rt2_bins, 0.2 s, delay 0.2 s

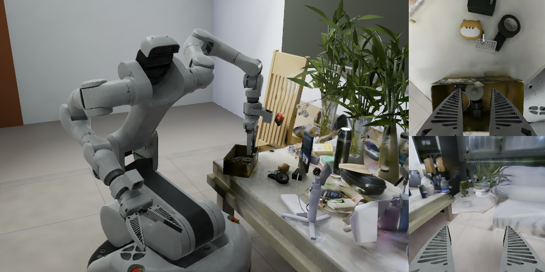R 336 -267 174, 93 -2 -38, -2 -100 0, 119. L -52 567 102, 0 0 -100, 45 -89 0, 63. Base. Camera 1149 -857 846, -69 64 -34, 68 73 0

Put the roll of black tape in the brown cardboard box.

0 128 128 128 128 128 128 2 148 132 130 128 128 120 118 128 128 128
